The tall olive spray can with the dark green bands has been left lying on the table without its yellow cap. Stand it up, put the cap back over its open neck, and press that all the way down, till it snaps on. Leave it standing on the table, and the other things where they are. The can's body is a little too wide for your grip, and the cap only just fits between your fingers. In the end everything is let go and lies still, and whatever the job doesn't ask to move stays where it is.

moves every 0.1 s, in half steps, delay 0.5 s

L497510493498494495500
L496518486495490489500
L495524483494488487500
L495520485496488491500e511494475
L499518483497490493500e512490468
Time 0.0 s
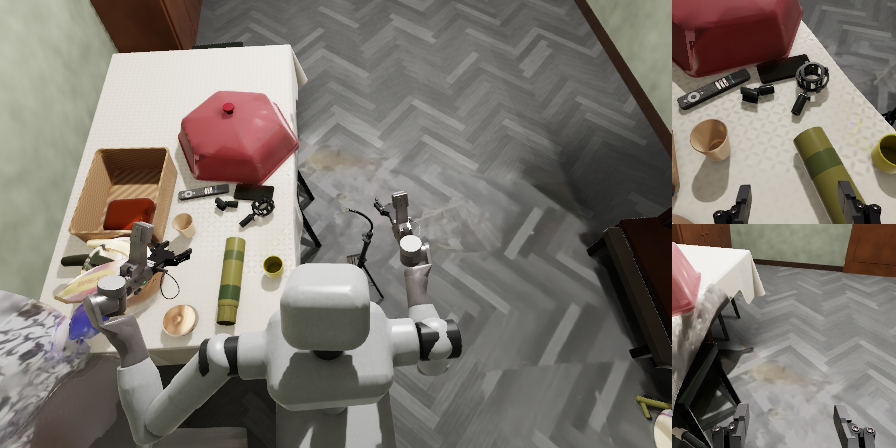C561 R546802447479528594597498523070e569795306 L384770381527558576594499467071e392770263

L502520475495492493500
L504520474496492491500
L505518476496490491500
L505520476496490491500
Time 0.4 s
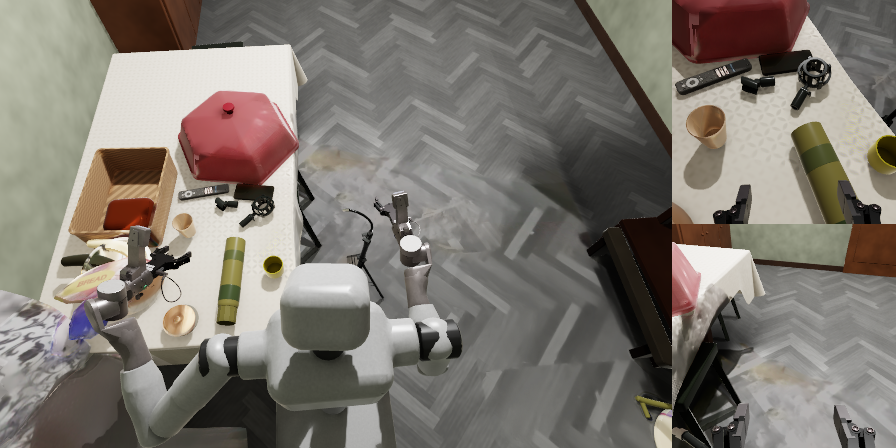C561 R546802447479528594597498523070e569795306 L383774378526558577596490475071e395771261

L505516481497492493500e517494475
L506516480498494495500e516488471
L507520477
L510520478499498498500
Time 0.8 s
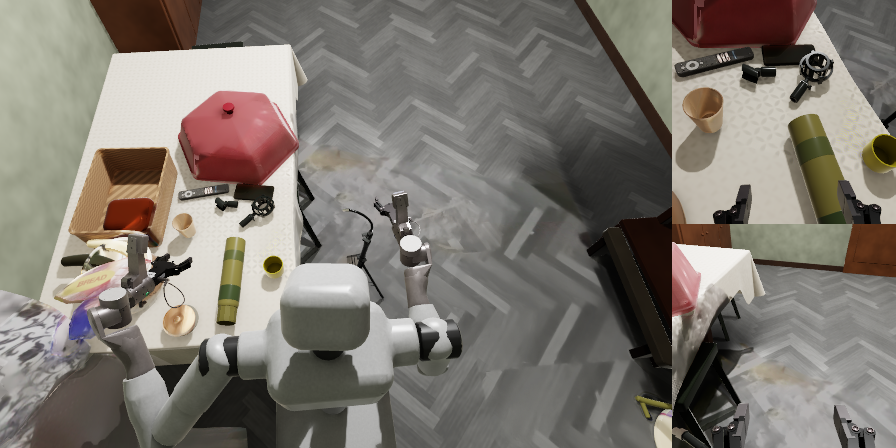C561 R546802447479528594597498523070e569795306 L383778374524559577597484481071e398771256

L510518478498496496500
L512518477498496496500
L512518477498496496500e522486471
L510520478498496496500e519482468
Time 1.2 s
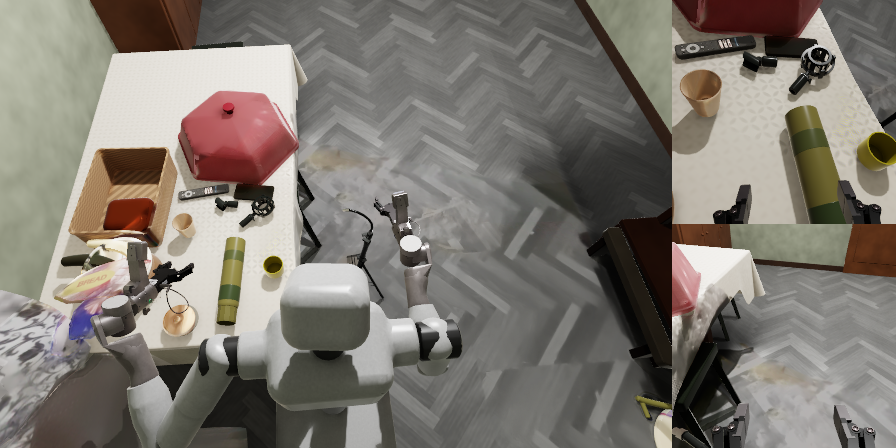C561 R546802447479528594597498523070e569795306 L384781370524560577597480485071e403771252

L508518479
L509516481497498499500
L511516480499498498500
L513520479498496496500
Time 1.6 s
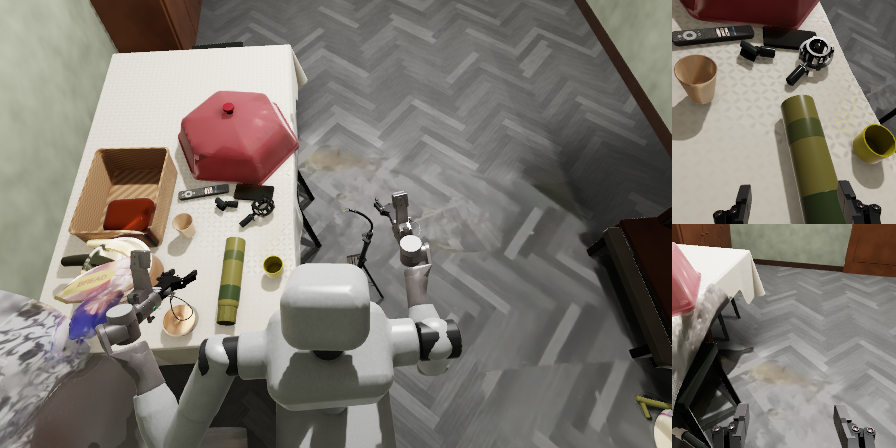C561 R546802447479528594597498523070e569795306 L387785366523559577597478488071e408771247

L513522479e521482473
L513520479499498498500e518476472
L514522477497498497500
L515522478
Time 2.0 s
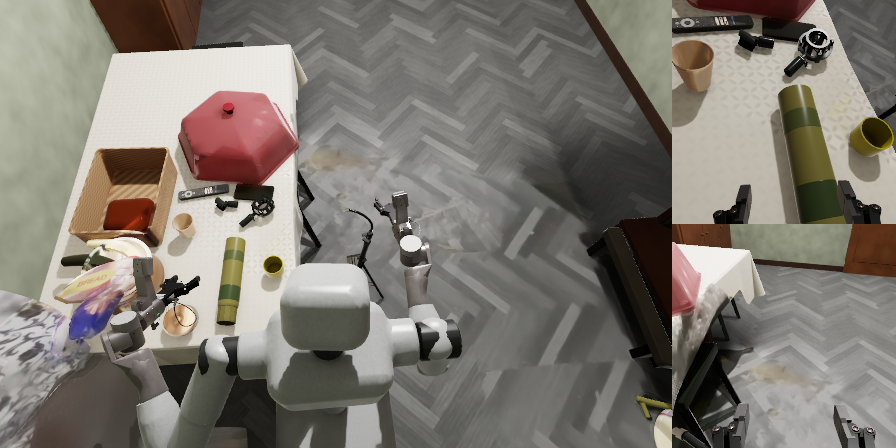C561 R546802447479528594597498523070e569795306 L388788362523560577597476490071e412768242

L512516484499498498500
L512518482498498496500
L514520483
L515522480499498498500
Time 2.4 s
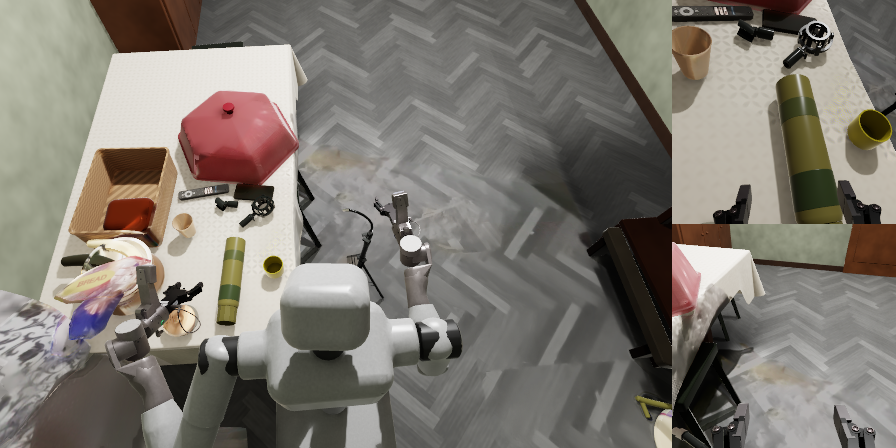C561 R546802447479528594597498523070e569795306 L390792358522560577596474492071e416766238

L517520479498496496500e523480479
L515520480e522480480
L515524478
L515522480497498497500
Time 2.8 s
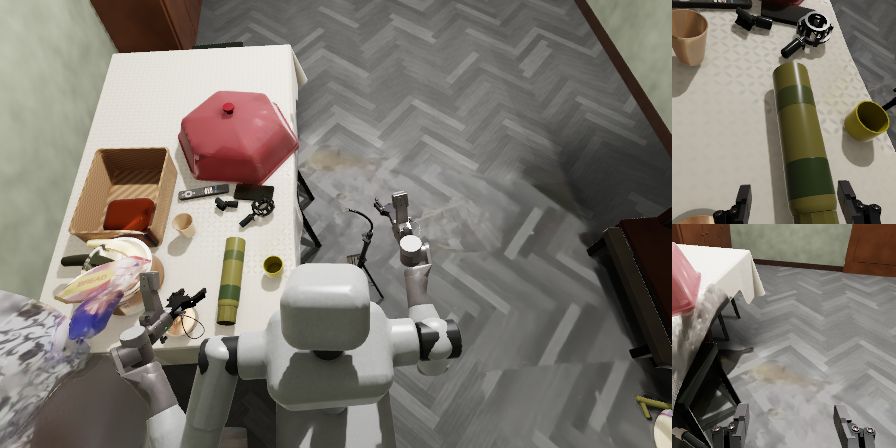C561 R546802447479528594597498523070e569795306 L392795354522560577596473494071e421764235

L514518483
L513518485
L513520485499498498500
L515522485
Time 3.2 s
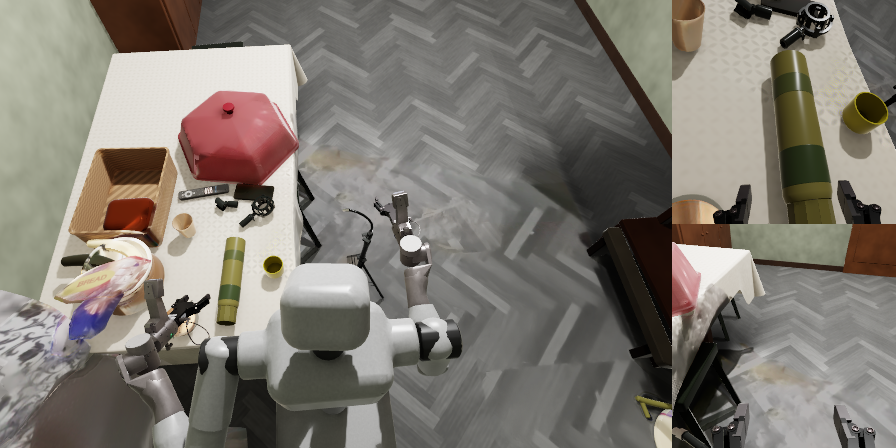C561 R546802447479528594597498523070e569795306 L395799351521560577596472495071e426761232

L514522483499498498500
L514522483498498496500
L514522483
L511520486499498498500
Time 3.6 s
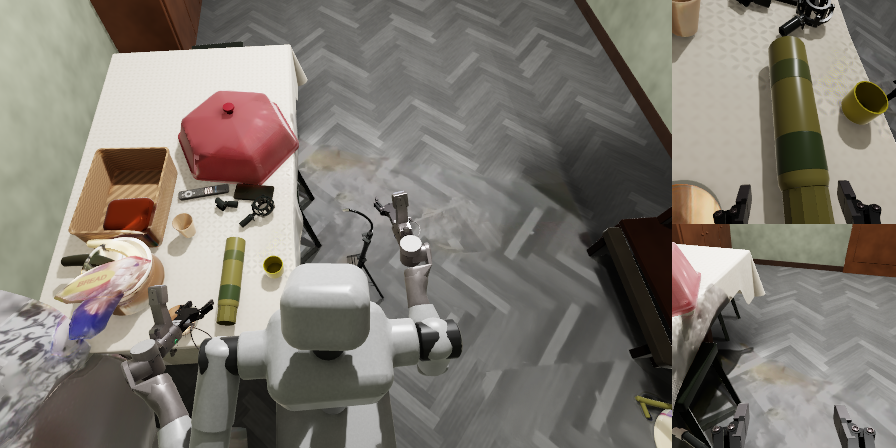C561 R546802447479528594597498523070e569795306 L397803348521561576595470497071e430760230

L511518486e508478488
L508514488499498498500e500476489
L509516490
L506516493498498496500
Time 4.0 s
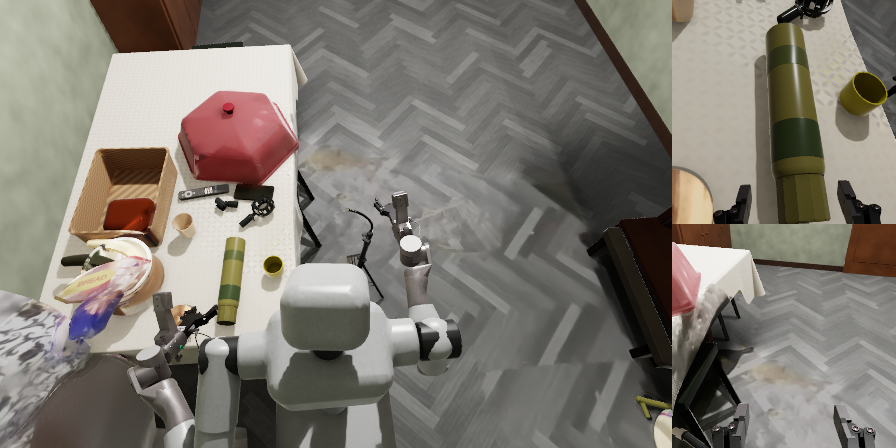C561 R546802447479528594597498523070e569795306 L400807345521561576595469498071e434757228

L506516493
L504514494
L505512496e495484493
L505512496e492482492
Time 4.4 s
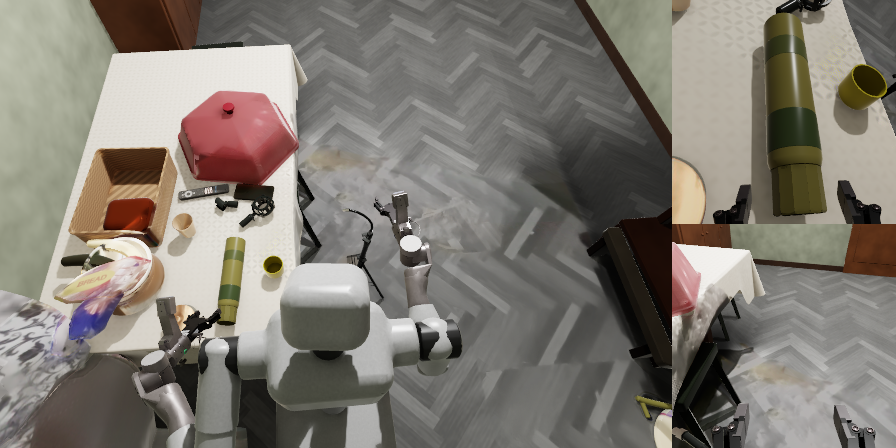C561 R546802447479528594597498523070e569795306 L402810343521561576595468499071e436755227

L506512493497498499500
L505510496
L505508496
L507508497
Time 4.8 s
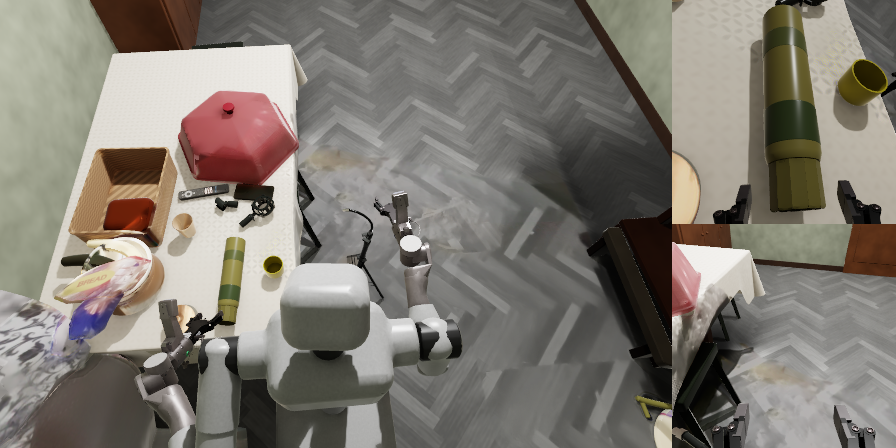C561 R546802447479528594597498523070e569795306 L403812342521561577594467500071e436754226

L505510496
L505510496e494488496
L503510497499498498500e491488495
L507510495
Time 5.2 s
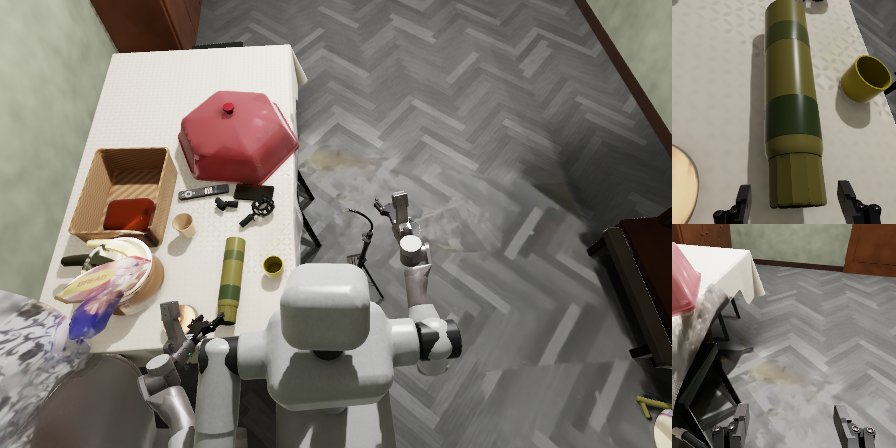C561 R546802447479528594597498523070e569795306 L403814341521562576594467501071e436752226

L505510496
L502510495
L500506496
L501504497
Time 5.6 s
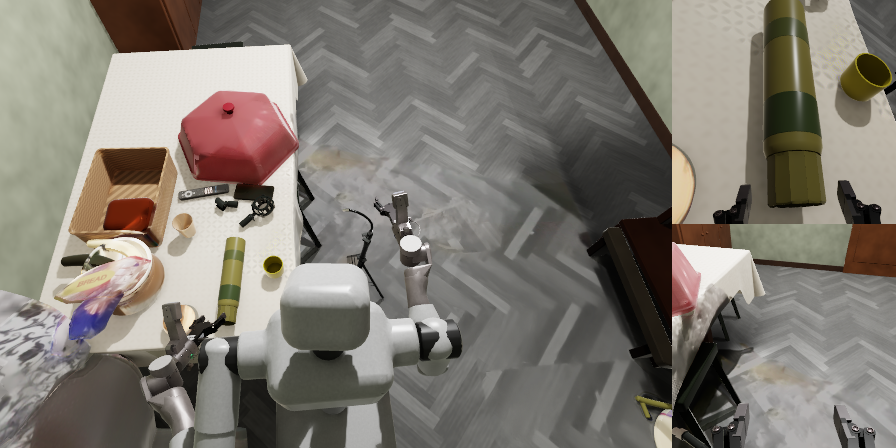C561 R546802447479528594597498523070e569795306 L404815341520561576594467502071e436751225

hold
hold
hold
hold
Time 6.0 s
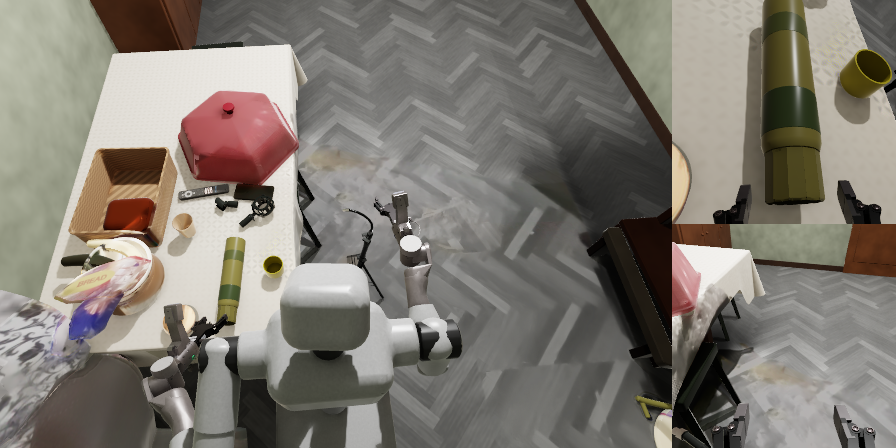C561 R546802447479528594597498523070e569795306 L405817340521561576594466502071e436751225

L503512503
L506522508
L510524513
L510522513
L510520513
L506512508e484502503
L504510509e481500502
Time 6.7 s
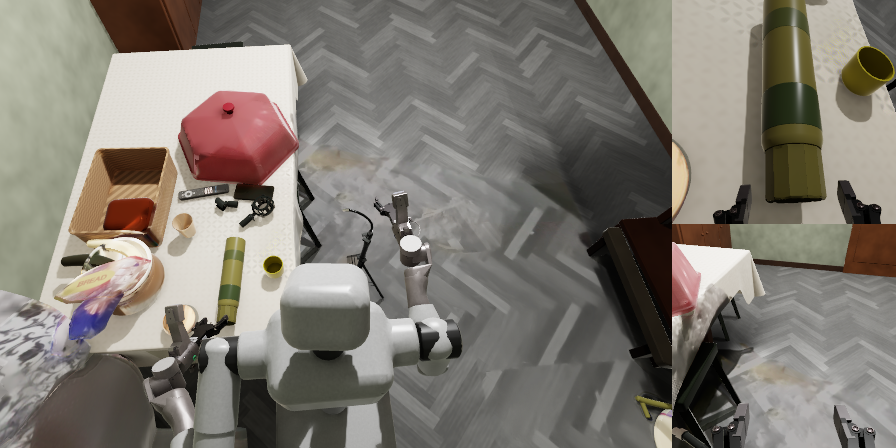C561 R546802447479528594597498523070e569795306 L406819341520562576594466502071e436752225

L505514507
L508516508
L506512508
L506512508
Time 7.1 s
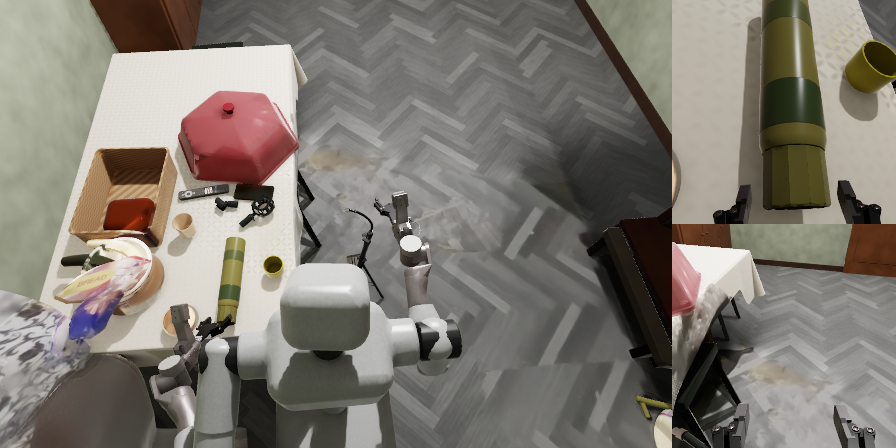C561 R546802447479528594597498523070e569795306 L407823343520561576594466502071e435754226

L503510507
L503508507e486502502
L502508505e486500502
L506508504
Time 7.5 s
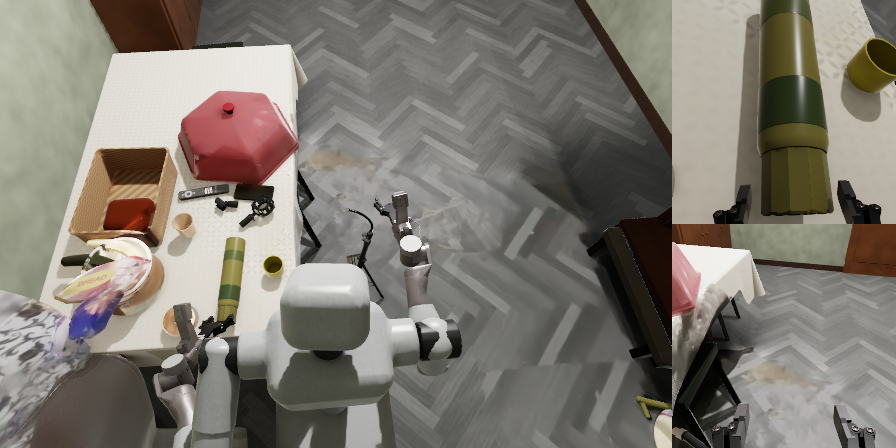C561 R546802447479528594597498523070e569795306 L408826344520562576594466502071e433755227

L503508503
L502506504
L502506504
L502508505
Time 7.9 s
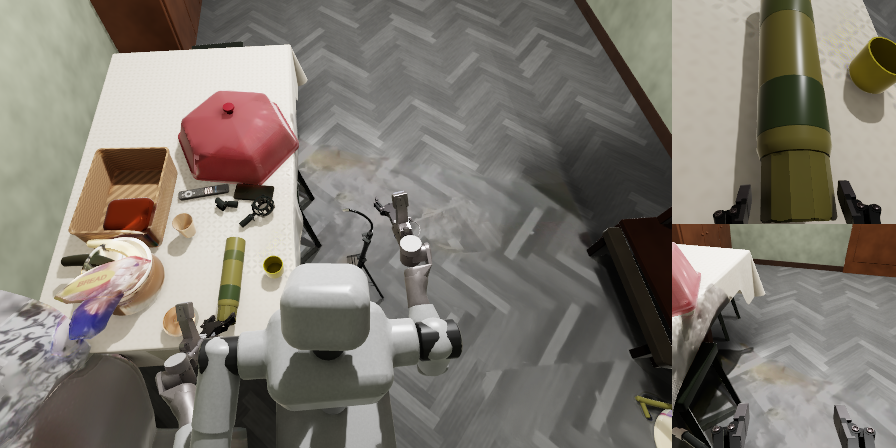C561 R546802447479528594597498523070e569795306 L409827345520561576594466502071e432756228

L503508507
L503506507
L502506505
L502508505
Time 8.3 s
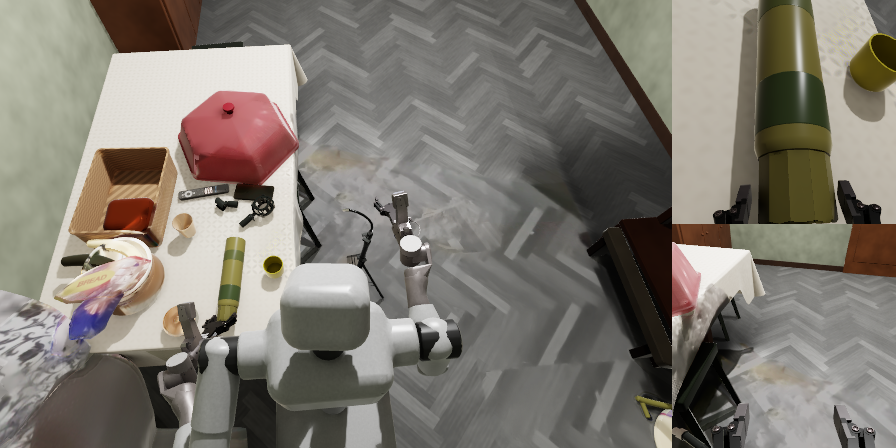C561 R546802447479528594597498523070e569795306 L409829345520562576594466502071e431756228

L502508505
L502504504499500498460
L501500502499500498460
L499500503500500500460
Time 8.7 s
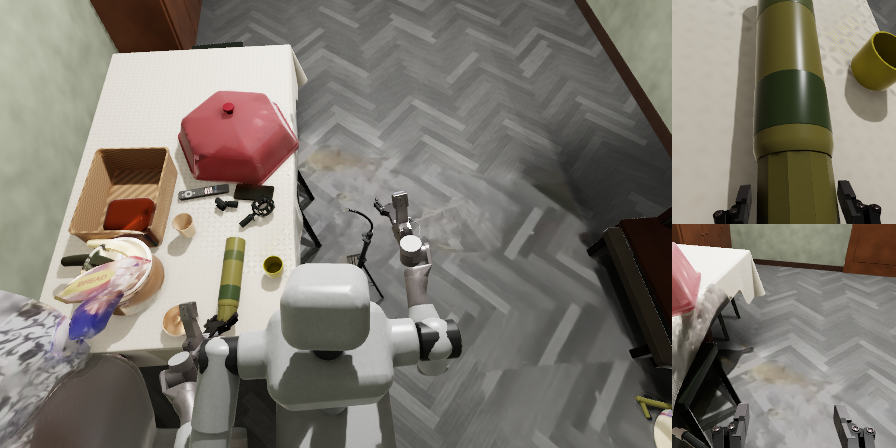C561 R546802447479528594597498523070e569795306 L410830346520562576594466502071e431757228

L498500501500500500460
L498500501500500500460
hold
hold
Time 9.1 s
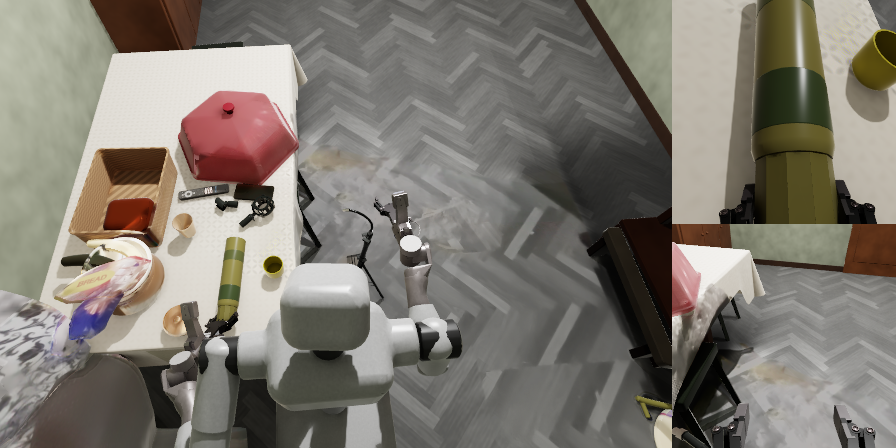C561 R546802447479528594597498523070e569795306 L410831347521562576594466502063e431758229

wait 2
L488484507494510507490
L477470512489522516490
L469458520488528523490
L471452524489530525490
L474452526491530524490
L475452528492530526490
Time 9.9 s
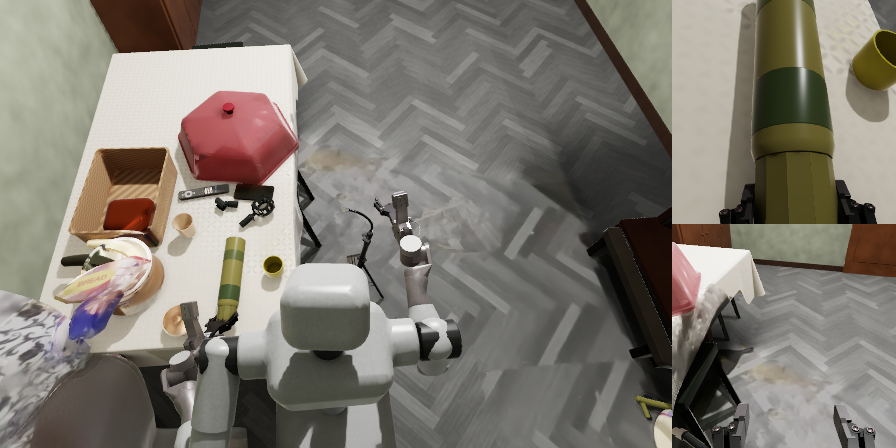C561 R546802447479528594597498523070e569795306 L410831347522564574594466501063e427758230

L476452530493530525490
L477452532493532525490
L478456529494530527490
L478458529495530528490
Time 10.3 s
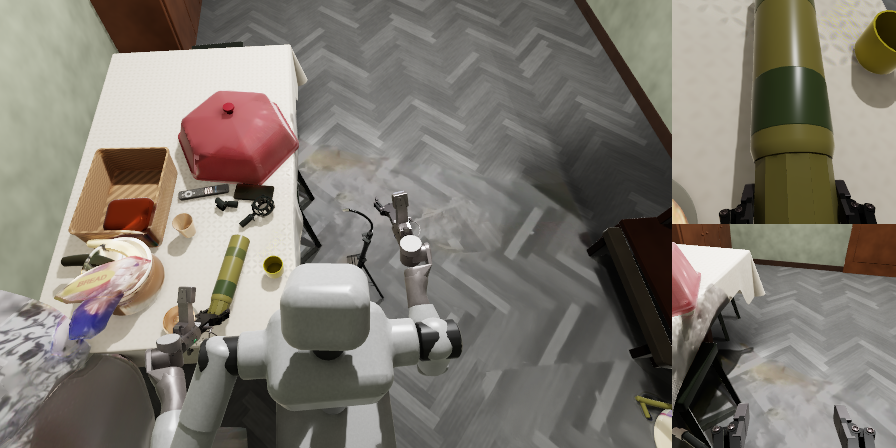C561 R546802447479528594597498523070e569795306 L403824350524574563597481485063e413755233

L482458530495530528490
L482460530497530528490
L484462529497530528490
L484462529497530528490
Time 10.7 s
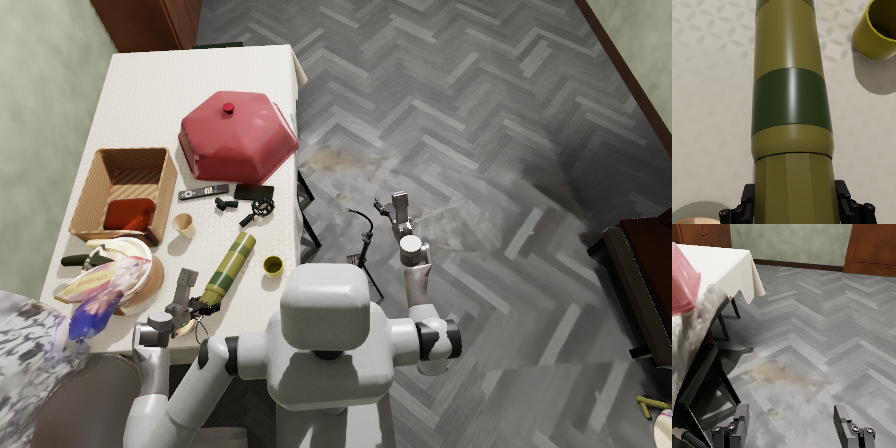C561 R546802447479528594597498523070e569795306 L397816355521582553594497467063e398750240

L483464531499528527490
L483466531499528527490
L486466532499528527490
L486466532499528529490
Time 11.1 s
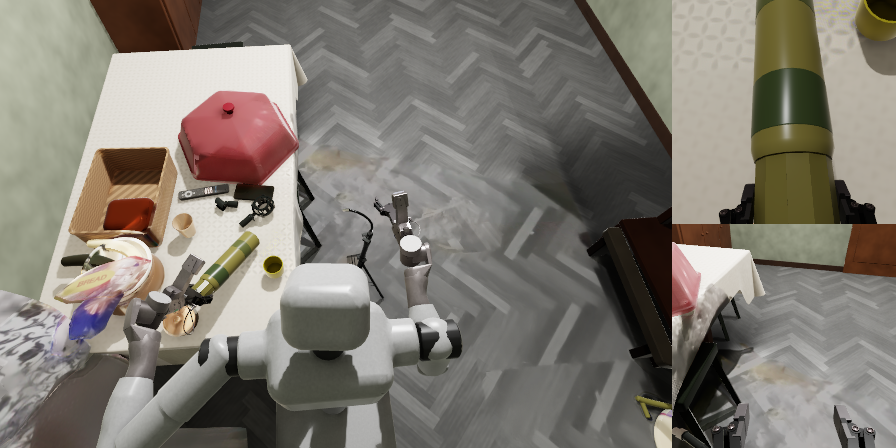C561 R546802447479528594597498523070e569795306 L392808361515587547585514449063e386743248

L486466532501530528490
L486466532501530528490e483494531
L488468533502528525490e485498531
L492468536502528525490
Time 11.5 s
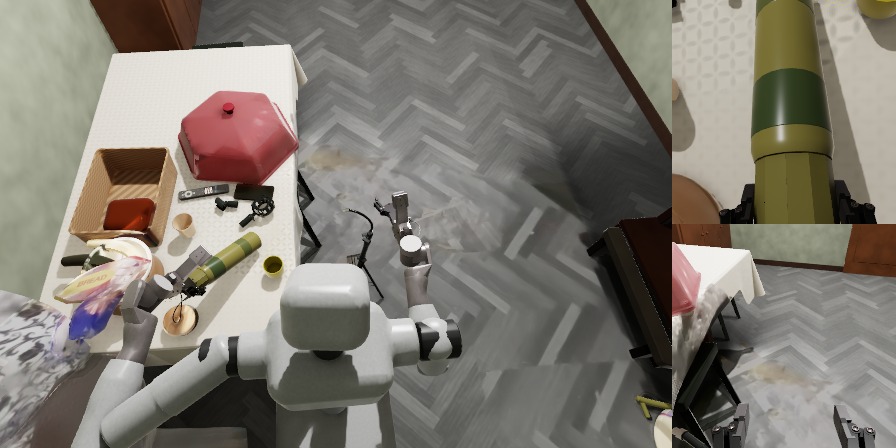C561 R546802447479528594597498523070e569795306 L389801367507590544569527433063e379737256

L493466534503528527490
L493466534503528527490
L496468535504530524490
L497470534504530524490
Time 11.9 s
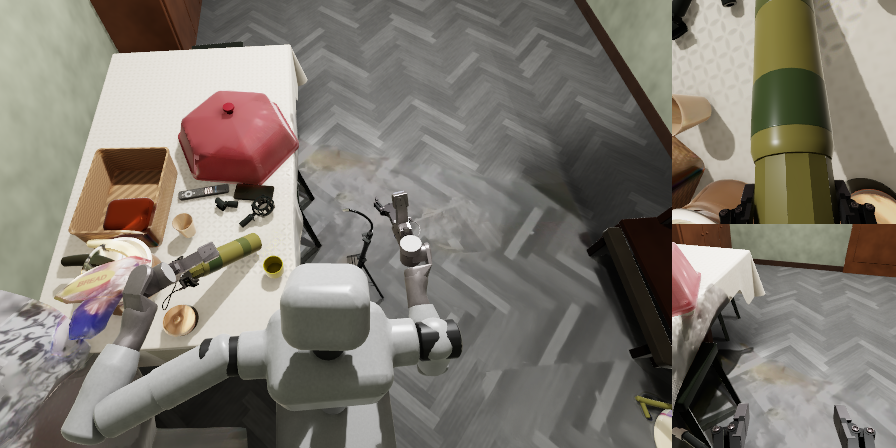C561 R546802447479528594597498523070e569795306 L386795373498590543547539421063e375733263

L497472532503528527490
L499472533503528527490
L503472531502530525490
L503472531503530523490
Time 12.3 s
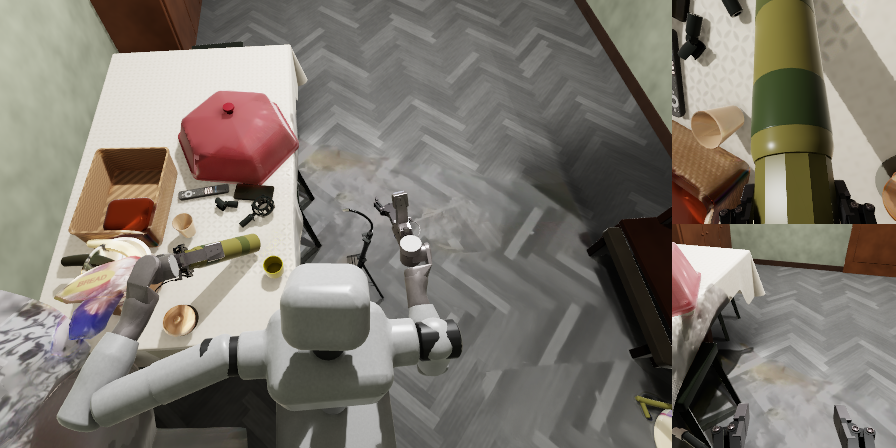C561 R546802447479528594597498523070e569795306 L384788380491588546522547415063e372731269

L505474531503530523490
L507474530502530525490
L511474530502530525490
L512476527502530525490
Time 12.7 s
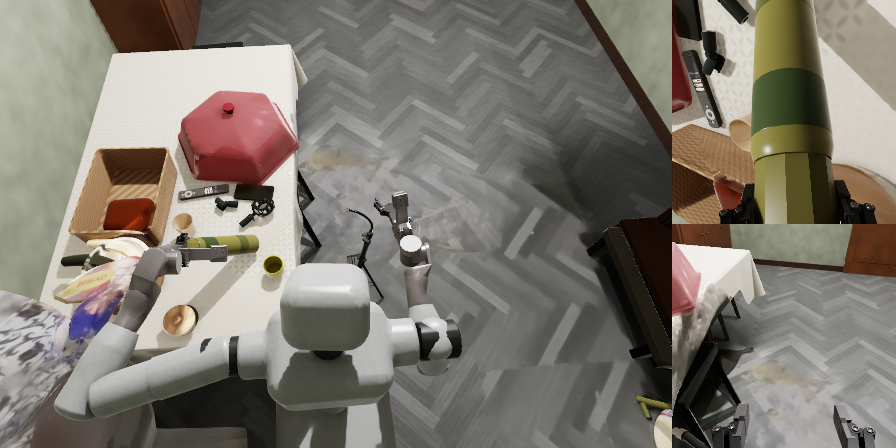C561 R546802447479528594597498523070e569795306 L384783386485585551495551414063e371729273

L514478527501530523490
L518480525501530523490
L521480523501530523490
L523480523501530523490
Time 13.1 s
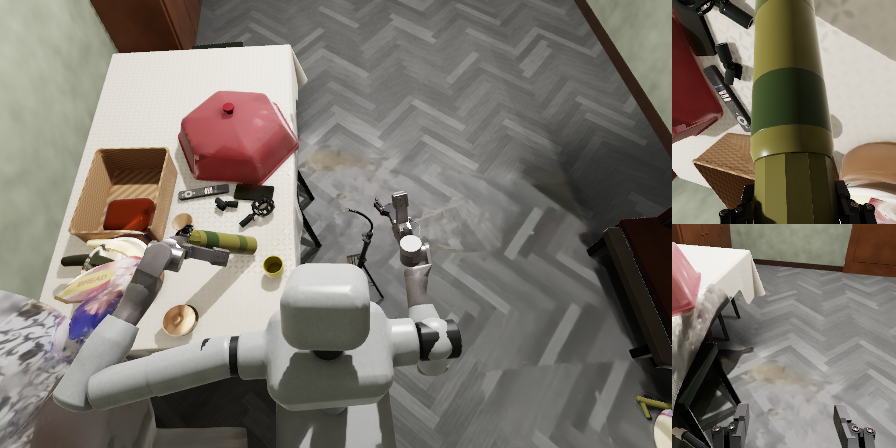C561 R546802447479528594597498523070e569795306 L386778392482581556468549419063e370728277

L526480519501528522490
L526482515501526522490
L520486511501520517490
L522486510500520515490
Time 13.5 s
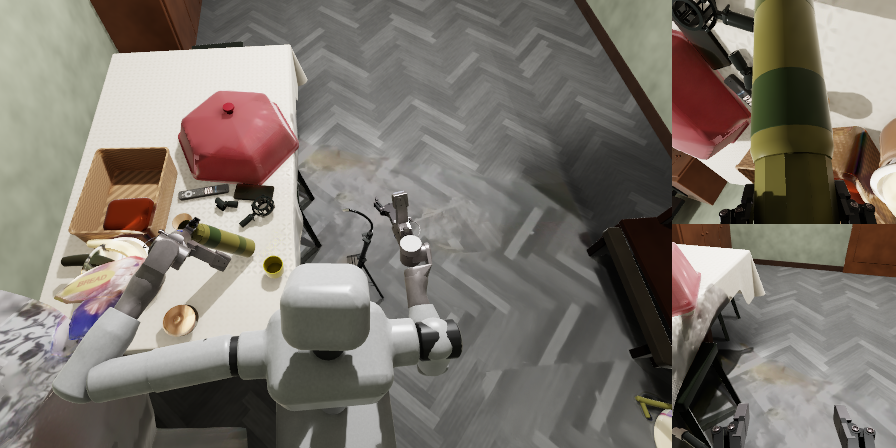C561 R546802447479528594597498523070e569795306 L389774397481578560444542429063e369726281

L526484510499522518490
L526484510500520515490
L528486510500520515490
L527486508500520515490
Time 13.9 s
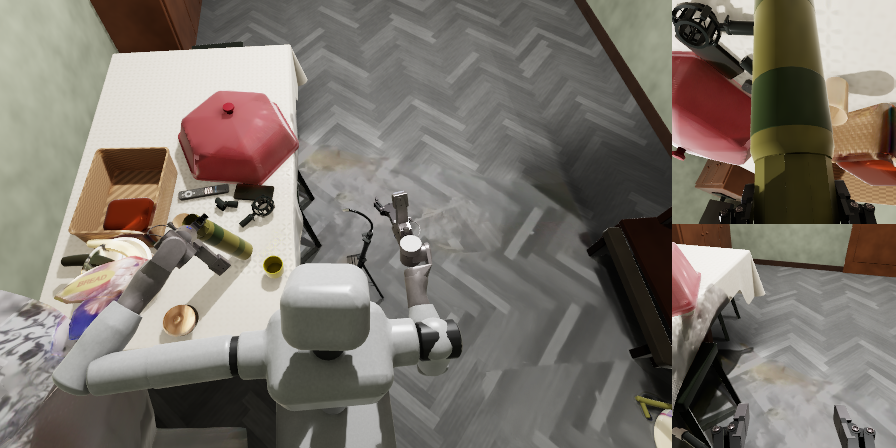C561 R546802447479528594597498523070e569795306 L393771400481575563427532440063e368725285

L527488506499518513490
L520488506502514510490
L519490505501512508490
L520492502500512509490
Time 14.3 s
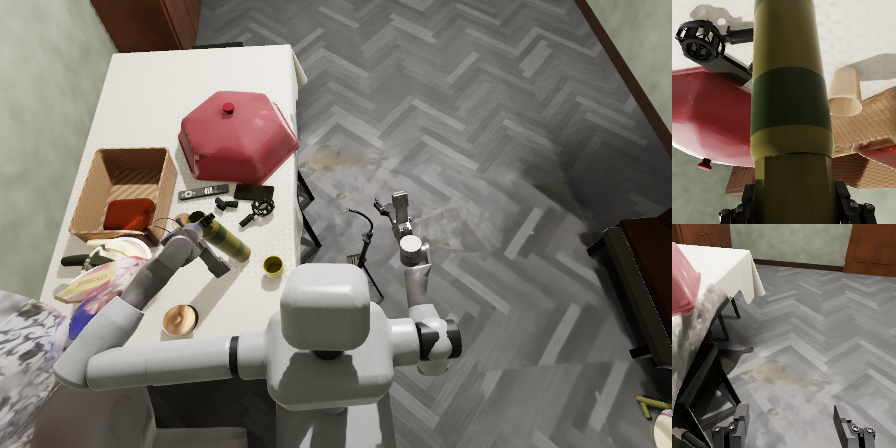C561 R546802447479528594597498523070e569795306 L397770402482574564416522450063e368724288

L520492502500510509490
L516492502501510508490
L516492502501510508490
L514494503501508508490
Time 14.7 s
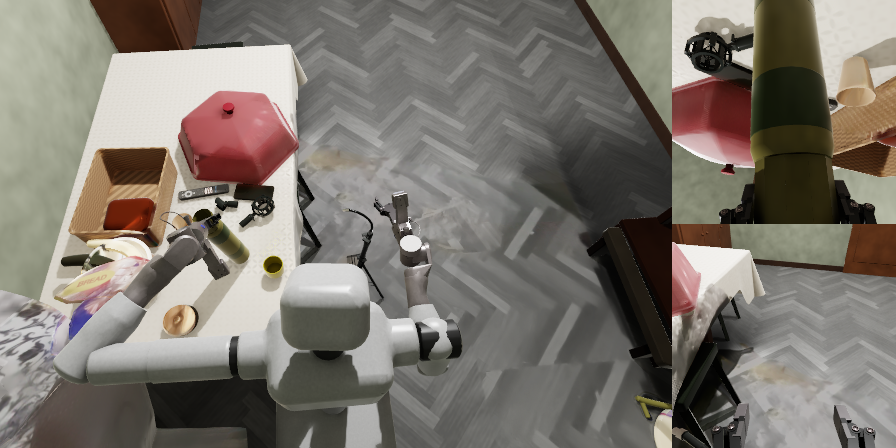C561 R546802447479528594597498523070e569795306 L401769402483573566410516459063e368723290

L512494503501508506490
L512496501500506504490
L511494500500506504490
L511494500501506506490
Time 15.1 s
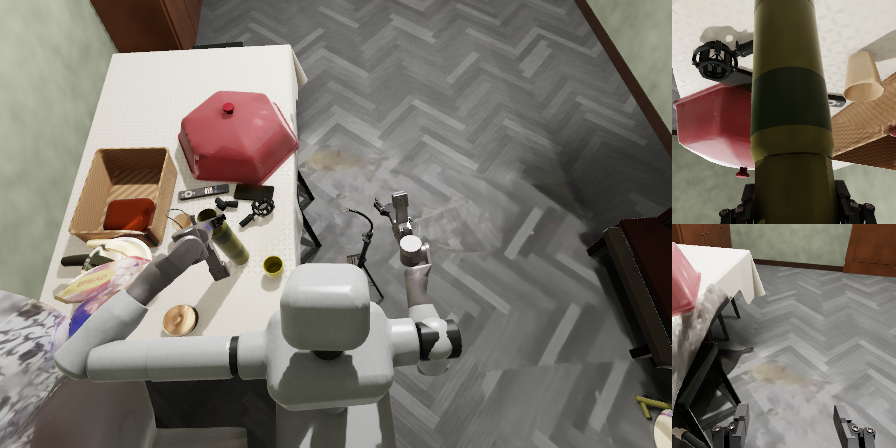C561 R546802447479528594597498523070e569795306 L404768402483573566407510465063e368723292

L512494501501506506490
L512496501500506504490
L511496500500506504490
L511496500500506504490
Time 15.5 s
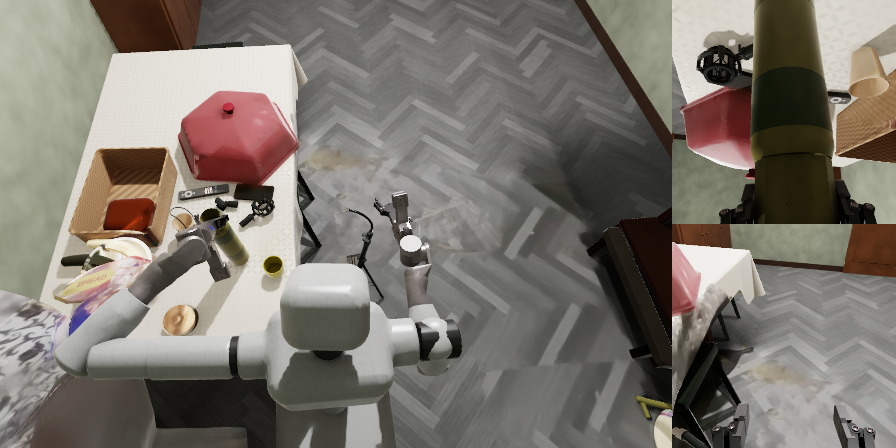C561 R546802447479528594597498523070e569795306 L406768402484573566405507469063e368722293

L512494501501506506490
L510494502502506505490
L511496500502506505490
L508498499
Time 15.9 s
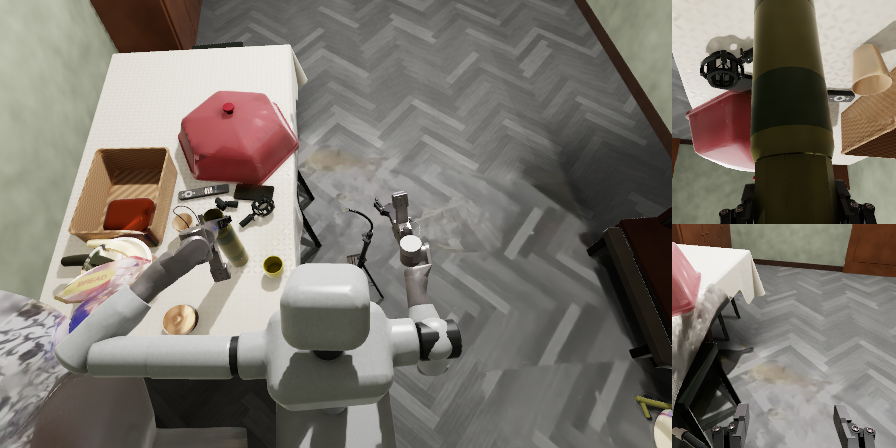C561 R546802447479528594597498523070e569795306 L408768402484573566404504472063e368722295

hold
hold
hold
hold
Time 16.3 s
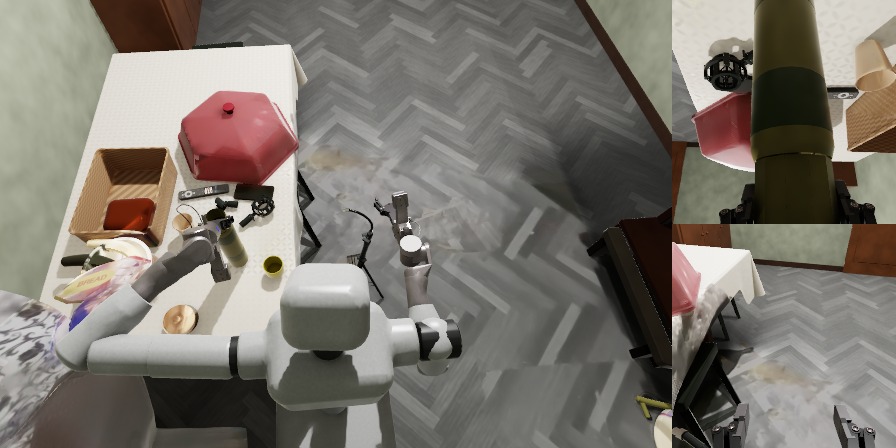C561 R546802447479528594597498523070e569795306 L410768402484573567403501476063e368721296

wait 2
L500502500
L500506500
L500506500
L500508500
L500508500
L500508500
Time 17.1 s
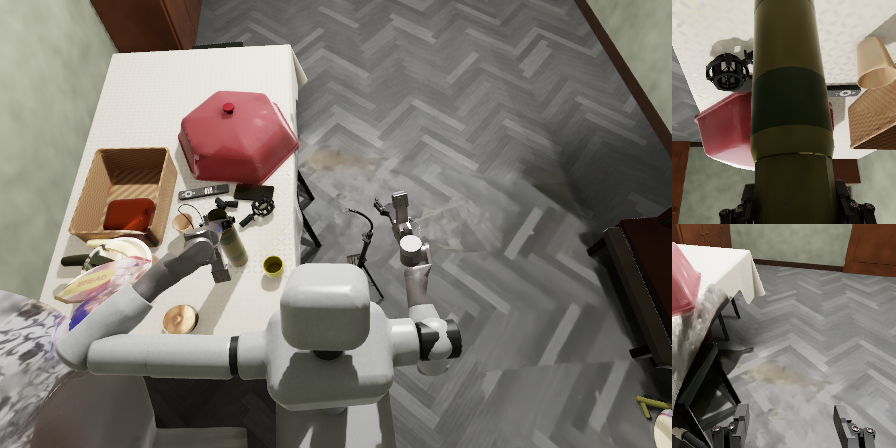C561 R546802447479528594597498523070e569795306 L411768402484572567403500476063e368721296

L500508500
L500508500
L500508500
L499510498
